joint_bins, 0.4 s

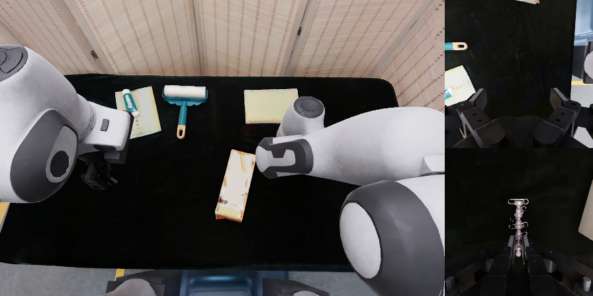R joints 4 21 3 -139 -4 159 149, 483 -182 25, 0 0 -100, 5 100 0, 10. L joints 0 -42 0 -152 -1 112 46, 332 250 323, 1 -1 -100, -100 0 -1, 85. Camera 153 -5 869, 38 3 -92, 6 -100 -1

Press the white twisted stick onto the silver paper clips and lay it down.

128 128 127 129 128 128 127 113 128 128 128 128 128 128 128 255
